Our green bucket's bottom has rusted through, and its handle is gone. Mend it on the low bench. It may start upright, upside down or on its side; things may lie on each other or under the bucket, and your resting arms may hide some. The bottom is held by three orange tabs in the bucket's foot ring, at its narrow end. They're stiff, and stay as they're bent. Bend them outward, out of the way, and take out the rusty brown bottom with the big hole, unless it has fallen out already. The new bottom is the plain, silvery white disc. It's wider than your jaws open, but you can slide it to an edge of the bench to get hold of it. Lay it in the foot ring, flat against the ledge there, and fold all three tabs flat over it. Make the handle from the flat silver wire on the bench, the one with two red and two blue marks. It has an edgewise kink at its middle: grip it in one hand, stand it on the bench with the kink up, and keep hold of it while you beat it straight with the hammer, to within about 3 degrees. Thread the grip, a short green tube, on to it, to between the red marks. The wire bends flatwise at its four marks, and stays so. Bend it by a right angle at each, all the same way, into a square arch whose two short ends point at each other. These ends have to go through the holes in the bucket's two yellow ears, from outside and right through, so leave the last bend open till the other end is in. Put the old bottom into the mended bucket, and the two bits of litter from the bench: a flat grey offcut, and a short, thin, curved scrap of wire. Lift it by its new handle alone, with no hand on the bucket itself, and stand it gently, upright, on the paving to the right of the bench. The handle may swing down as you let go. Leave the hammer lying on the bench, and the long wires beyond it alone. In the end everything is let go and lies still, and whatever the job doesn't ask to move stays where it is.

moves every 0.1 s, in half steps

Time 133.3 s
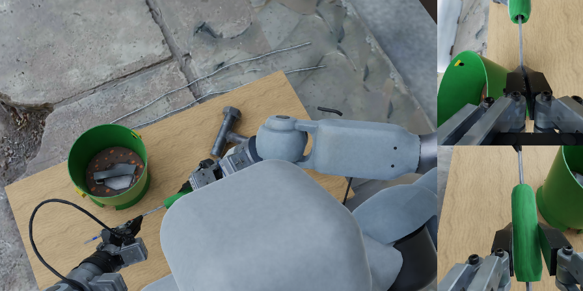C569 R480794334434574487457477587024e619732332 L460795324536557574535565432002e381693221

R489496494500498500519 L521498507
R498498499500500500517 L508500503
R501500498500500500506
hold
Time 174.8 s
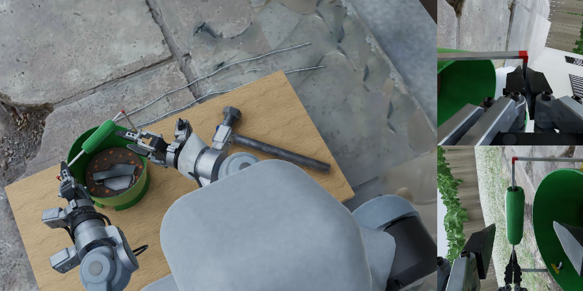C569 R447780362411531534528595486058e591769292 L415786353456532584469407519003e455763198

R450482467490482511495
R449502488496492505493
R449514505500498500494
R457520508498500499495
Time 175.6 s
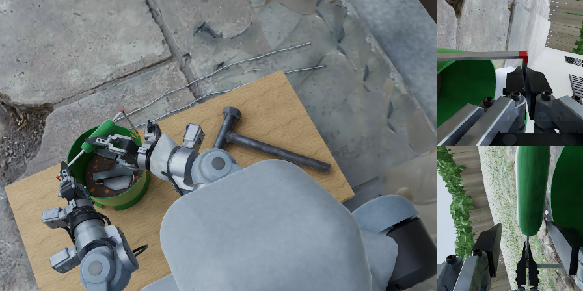C569 R431781359408528527524596484045e579771298 L415786353456532584469407519003e455763198

R488514510501500496493
R490514511
R490512511
R490512511e497496525
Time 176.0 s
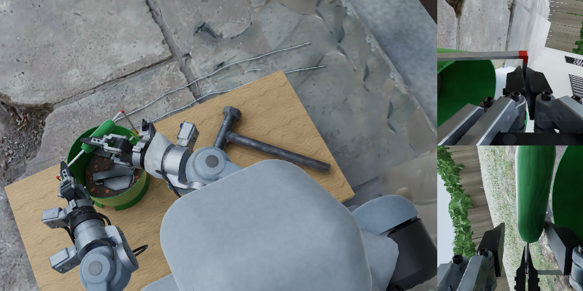C569 R428782360408528527525596484041e578771301 L415786353456532584469407519003e455763198

R490512511e500494530
R497510509
R504508508501502498460
R505508508500502500460
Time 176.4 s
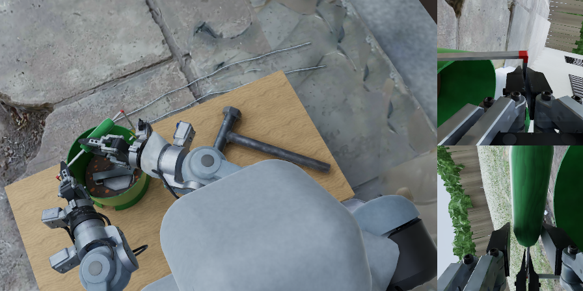C569 R426782360408528527525596484027e577771305 L415785353456532584469407519003e455763198

R505508508500502500471
R505506508501502498475
R506506506501502498476
R506506506501502498475
R505506508
R505506508
R505506508
R506506506
R506506506
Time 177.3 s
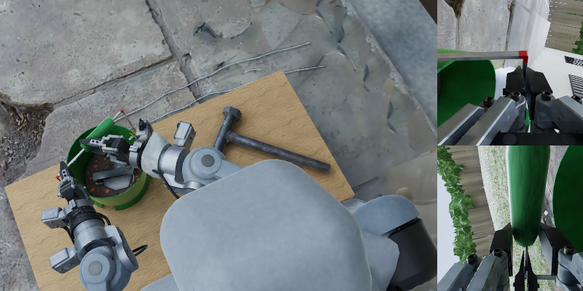C569 R426783361408528527524596484025e578770305 L415785353456532584469407519003e455763198

R504504506
R504504506
R504504506
R503504503
R501502503
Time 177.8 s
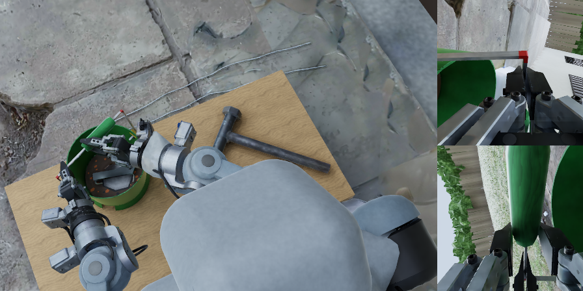C569 R427783361408528527525596484025e578770305 L415786353456532584469407519003e455763198

hold
L500500500502500501528
L500500500502500501528
L501504498498500499522
L501504498498502499507
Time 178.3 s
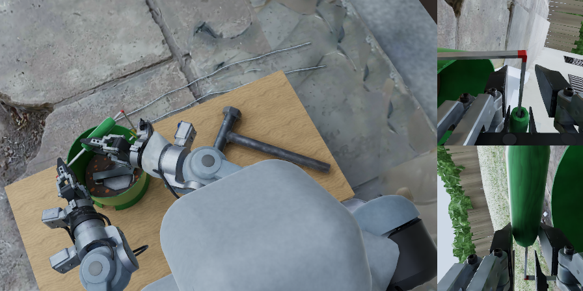C569 R427783361408528527525596484025e578770305 L415785353456531584469407518027e455763198

hold
hold
hold
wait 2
L512490468
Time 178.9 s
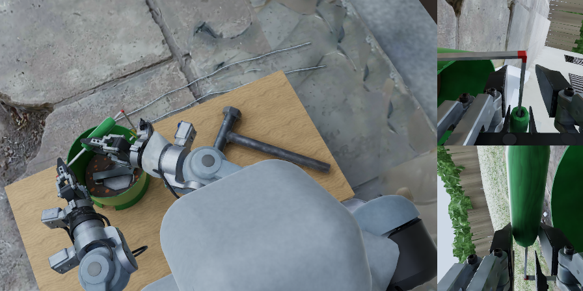C569 R427783361408528527525596484025e578770305 L415785352456531584469407519028e455761196

L527478437
R517494487 L507484422
R535488472e543492494 L478490420
R535476474e541490498 L457498419e512442430
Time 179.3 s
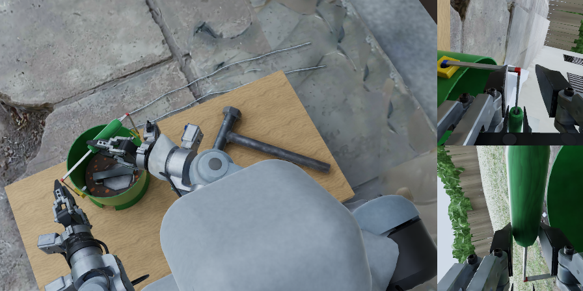C569 R431782360409529528525595484025e582770304 L416782339457531585469407518028e456753184

R523466478 L455500420e517440436
R511454487 L456502429
R504444495 L461502437
R499434497 L472502454
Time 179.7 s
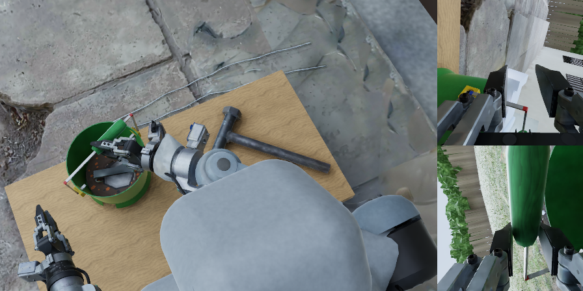C569 R434777357409531527527595483025e585769304 L408782325457531585469407518028e458742172

R496432499 L480502467
R496432501 L490500486
R496432501 L496500494
R496430499
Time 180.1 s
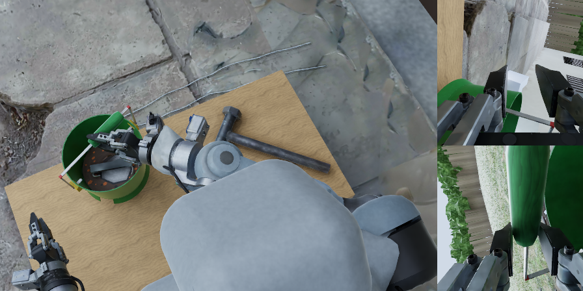C569 R435766357409531528527595483025e584769307 L405782321456531584469407519028e458739170

R494430498
R494452498
R494472498
R497486497
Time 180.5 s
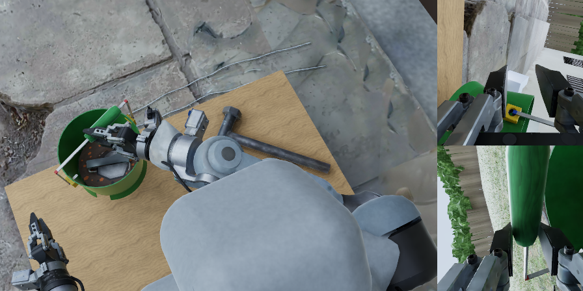C569 R434760357409530528526595484025e582768308 L405782321456532584469407519028e458739170

R497488497
R497488497
R497486497
R497486497
R497486497
R497488497
R497488497
R498490499
R498490499
R498490499
R496490499
R496490499
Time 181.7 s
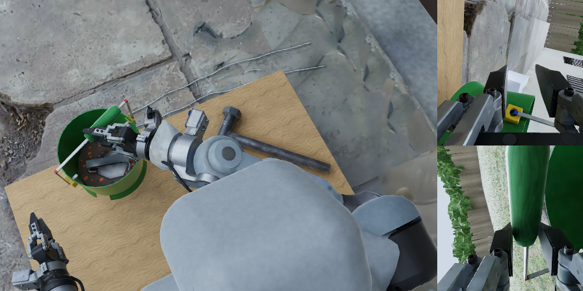C569 R434760357409530528526595484025e582768308 L405782321456531584469407519028e458739170

R498492499
R499492497
R499492497
R498494499
R498496499
R498496499
R498496499
R498496499
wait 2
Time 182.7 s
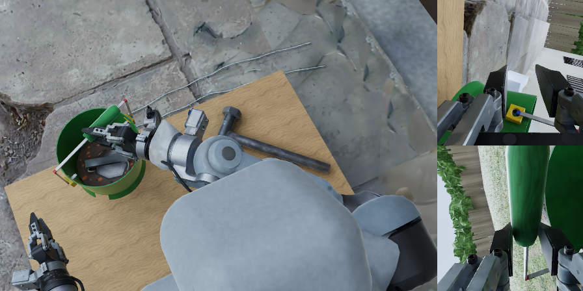C569 R434759357408529528525595484025e582769308 L405782321456531584469407519028e458739170

R525498507500502500490
R551498516498506499490
R579502529500508500490
R593500531500508500490
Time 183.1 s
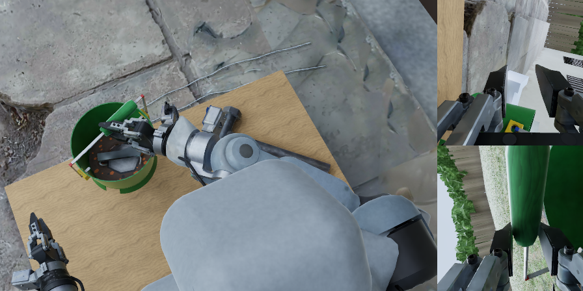C569 R445758361409529531524595482025e592766305 L405782321456531584469407519028e458739170

R602504535499510497490
R604500535501510498490e579470458
R607500534501510498490e579464452
R610500537498512499490
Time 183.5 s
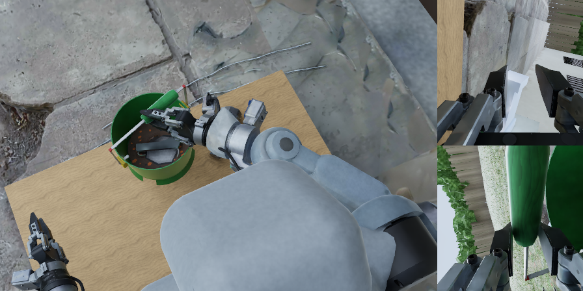C569 R463759367411529536524595481025e606760299 L405782321456531584469407519028e458739170

R610502537500512500490
R609502535501510498490
R609506535499510496490
R608502537501510498490
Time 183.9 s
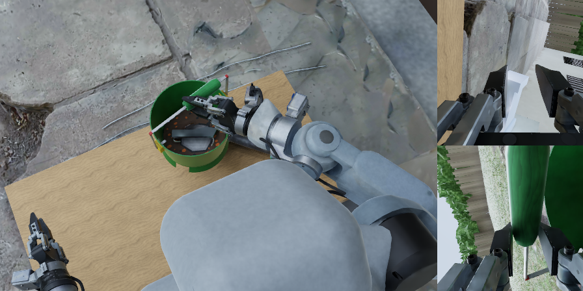C569 R487758375415529543521595478025e623748291 L405782321456531584469407519028e458739170

R609504535501510498490e553446447
R610506536499512496490e544450444
R611506540499512497490
R609506539499510497490
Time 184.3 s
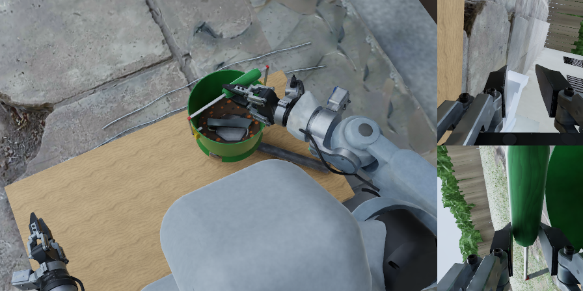C569 R508758382418529549520595476025e632738281 L405782321456531584469407519028e458739170

R614510539499512496490
R614506539499512496490
R612506538499512497490
R611506540501512498490
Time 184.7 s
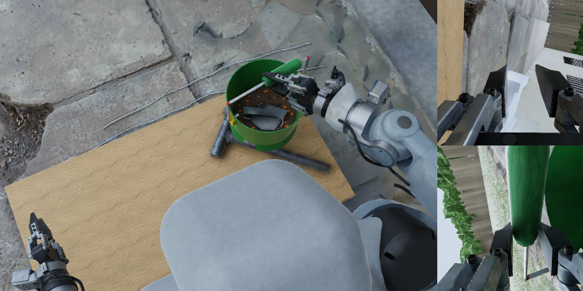C569 R529758389422530554519595475025e636730272 L405782321456531584469407519028e458739170

R613506541499512497490
R613506541498512499490
R613504541499512497490
R614506539499512497490
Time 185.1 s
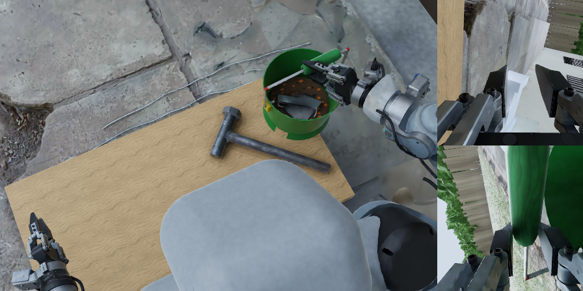C569 R548758396425531559518595473025e636727267 L405782321456531584469407519028e458739170

R614504539499512497490
R613504541498512499490e517464500
R613502541500512500490e521460507
R612506538499512497490
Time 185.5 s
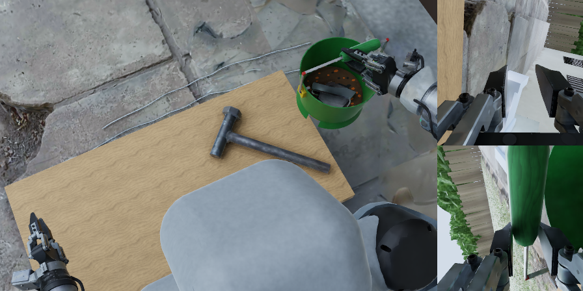C569 R572758404431531565515595472025e639722267 L405782321456531584469407519028e458739170

R614506539497512497490
R611502540499510497490
R598514535499510497490e517468523
R585526531500510500490e518468526
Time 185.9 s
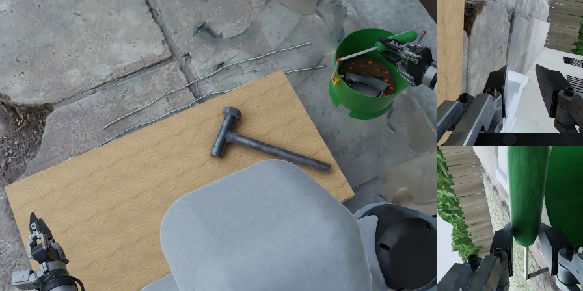C569 R590759410435531569514595470025e641719269 L405782321456531584469407519028e458739170

R550560516
R524590504
R506600500e504500536
R503596503e510492544
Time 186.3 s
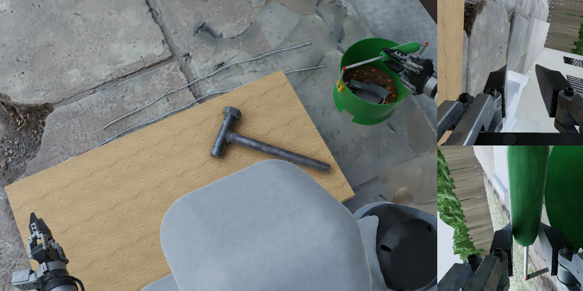C569 R596775412436530571513595471025e642719275 L405782321456531584469407519028e458739170

R502604501
R504606499
R504600501e497514550
R505598504e496514554
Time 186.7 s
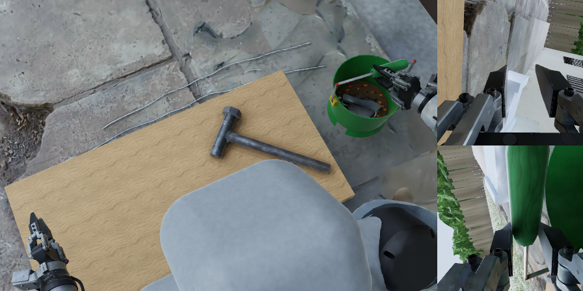C569 R596795412436530571512595471025e641723283 L405782321456531584469407519028e458739170

R504596499
R506584502
R505558504e488520532
R505544504e497504533
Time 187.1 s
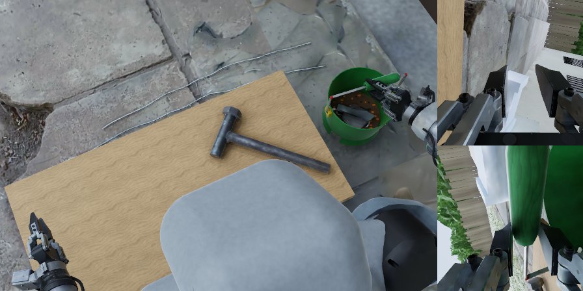C569 R596809412436531571512595470025e638728289 L405782321456531584469407519028e458739170

R507530505
R506522502
R506510502
R504504501e505490510
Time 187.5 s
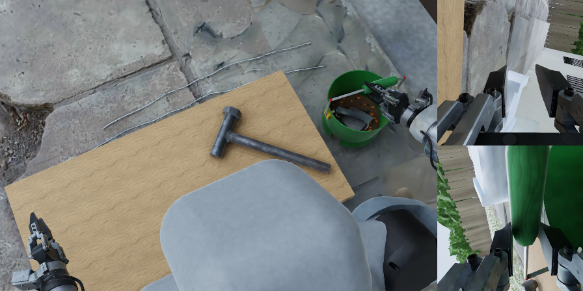C569 R596814412437531571513594470025e637730292 L405782321456531584469407519028e458739170

R504500501e507486511
R506500502
R506500502
R505498504
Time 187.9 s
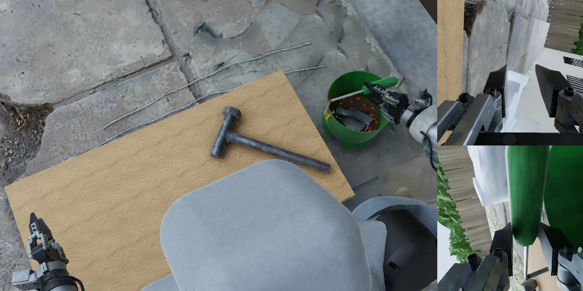C569 R596814412436531571513594470025e638728293 L405782321456531584469407519028e458739170

R505498504
R505498504
R505498504
R505498504
R505498504
R506498502
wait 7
R499506502
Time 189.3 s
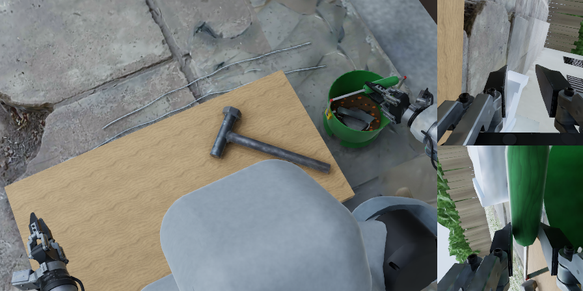C569 R597814412437532571514594470025e638728294 L405782321456531584469407519028e458739170

R499512502
R498514499e501496515
R497516497e502492518
R497518497
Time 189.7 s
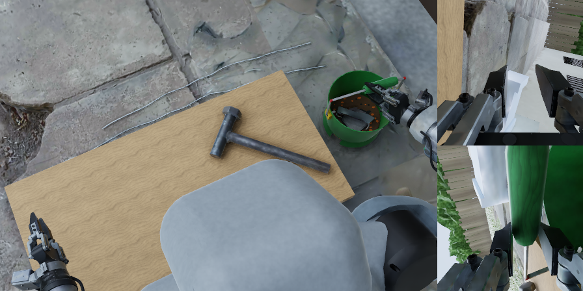C569 R597816413437532571513594470025e637728296 L405782321456531584469407519028e458739170

R497516497
R497516497
R497518497e499500515
R497516497e500494519
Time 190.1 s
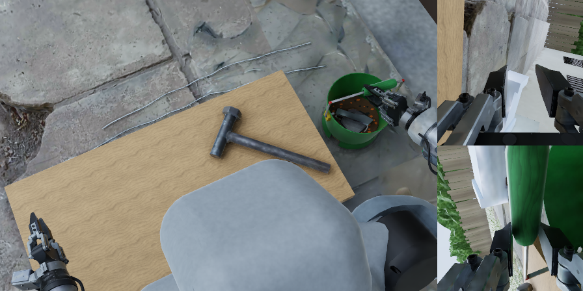C569 R597818412437531571513595470025e637729298 L405782321456531584469407519028e458739170

R497516497
R499518497
R499520496
R498522495
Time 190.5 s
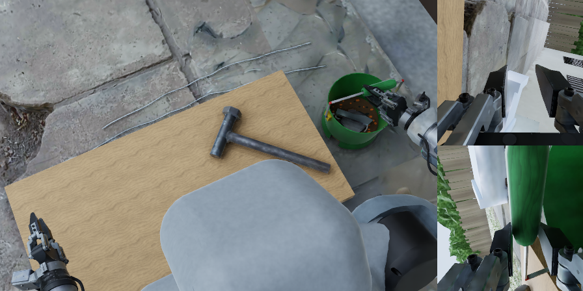C569 R597820413437531571513595471025e636730300 L405782321456531584469407519028e458739170

R496522494e497502514
R497524490e499498515
R497526490
R499526491
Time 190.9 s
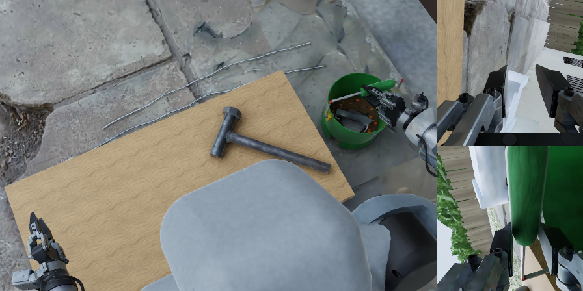C569 R597821414437529572512595472025e635731302 L405782321456531584469407519028e458739170

R500500500500500500490
R500500500
hold
R498508495
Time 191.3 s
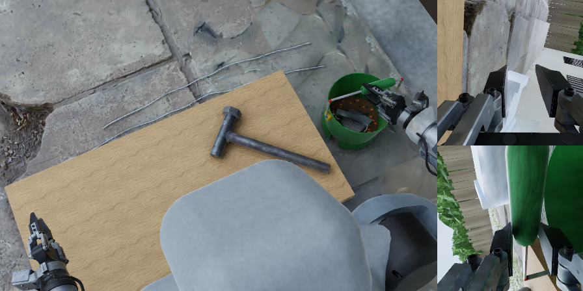C569 R597820415437529572512595472025e634731303 L405782321456531584469407519028e458739170

R493512508
R489516524
R485518529
R486520527
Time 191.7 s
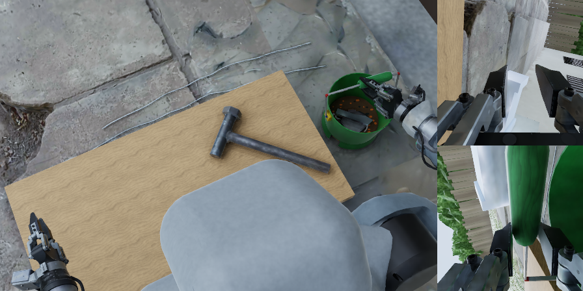C569 R595821420437529572512595472025e632734305 L405782321456531584469407519028e458739170

R489516513498500499535
R494512500498500499535e496500511
R496514492498498499531e499496508
R496512492498498499513
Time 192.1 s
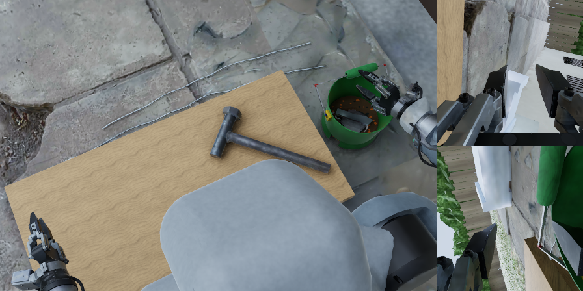C569 R595822422437528572511596473058e631735307 L405782321456531584469407519028e458739170

R498512493
R496512492
R497512490
R497512490
R497512490
R496512492
R519500466
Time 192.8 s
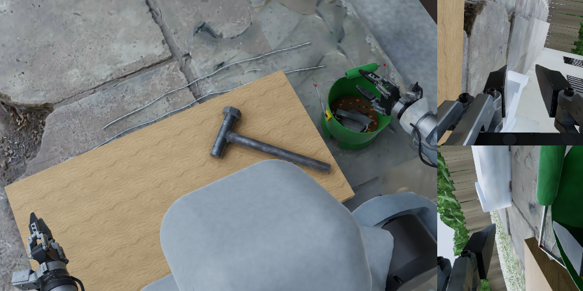C569 R595821421437528572511596473059e632733307 L405782321456531584469407519028e458739170

R541488440
R552478432
R548470432
R539470440
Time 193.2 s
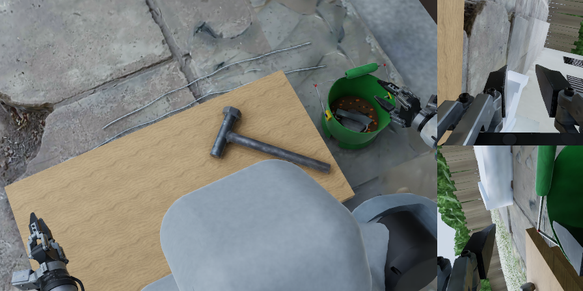C569 R605815410437528573511596473059e639723303 L405782321456531584469407519028e458739170

R532474448
R521484461e518450504
R517492470e512464509
R506502479
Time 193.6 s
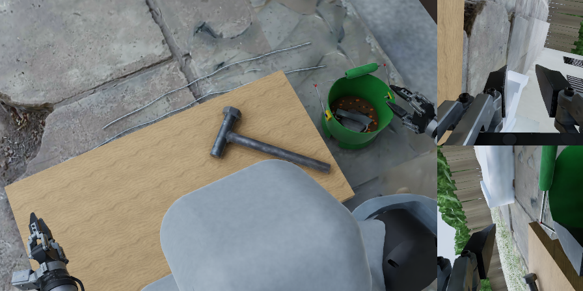C569 R610810404437528572511596473059e642714303 L405782321456531584469407519028e458739170

R500508487
R498506493
R499506496
R499506496
R499506496
R499506496
R499506496
R501506496
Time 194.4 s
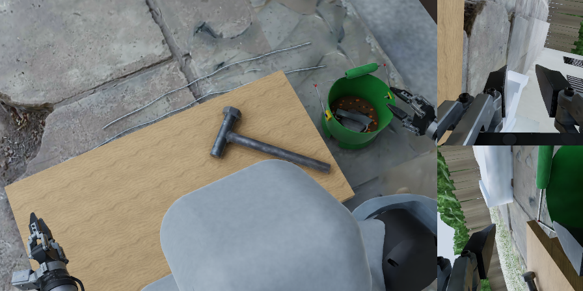C569 R610811403437529572512595472059e643713303 L405782321456531584469407519028e458739170

R501504498
hold
hold
hold
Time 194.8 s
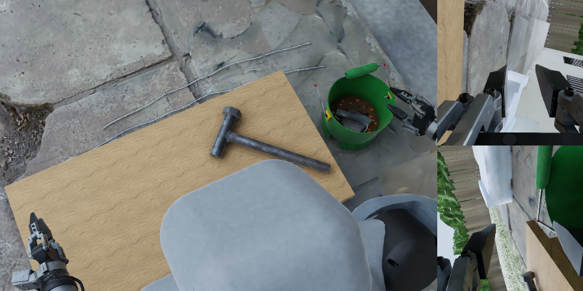C569 R610811403437529572512595472059e643713303 L405782321456531584469407519028e458739170

hold
hold
hold
hold
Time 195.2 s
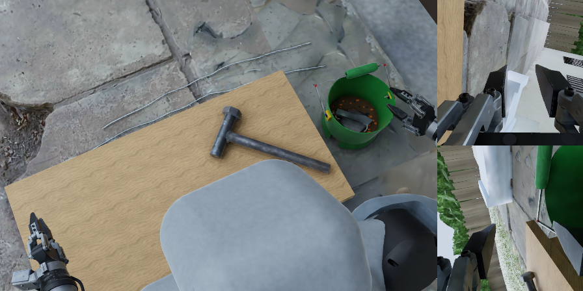C569 R610811403437529572512595472059e643713303 L405782321456531584469407519028e458739170

hold
hold
hold
hold
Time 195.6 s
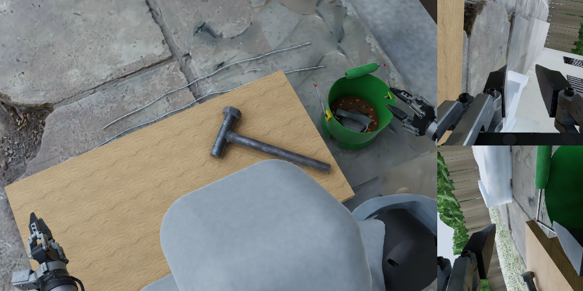C569 R610811403437529572512595472059e643713303 L405782321456531584469407519028e458739170

done
